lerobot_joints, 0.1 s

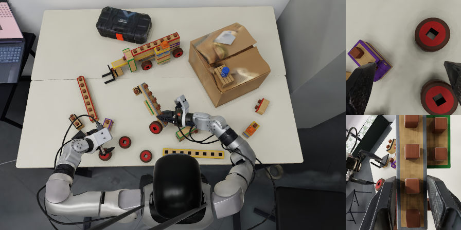R joints -55 -37 42 8 90 37 14, 325 54 117, 26 93 -26, 63 -36 -68, 31. L joints 21 105 -4 -2 -51 -8 -40, 242 271 68, 36 -44 -82, -88 -44 -15, 75. Camera 14 3 1034, 32 0 -95, -2 -100 -1
{"right_j1.pos": -54.7, "right_j2.pos": -36.7, "right_j3.pos": 41.5, "right_j4.pos": 7.8, "right_j5.pos": 90.3, "right_j6.pos": 37.1, "right_j7.pos": 13.7, "right_grip.pos": 38, "left_j1.pos": 20.7, "left_j2.pos": 105.2, "left_j3.pos": -4.5, "left_j4.pos": -2.4, "left_j5.pos": -51.2, "left_j6.pos": -7.8, "left_j7.pos": -39.8, "left_grip.pos": 91}

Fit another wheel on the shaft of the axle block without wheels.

{"right_j1.pos": -54.6, "right_j2.pos": -36.9, "right_j3.pos": 41.4, "right_j4.pos": 7.7, "right_j5.pos": 90.1, "right_j6.pos": 37.1, "right_j7.pos": 13.6, "right_grip.pos": 0, "left_j1.pos": 10.4, "left_j2.pos": 102.2, "left_j3.pos": -8.7, "left_j4.pos": -10.4, "left_j5.pos": -51.3, "left_j6.pos": 9.1, "left_j7.pos": -39.6, "left_grip.pos": 92}
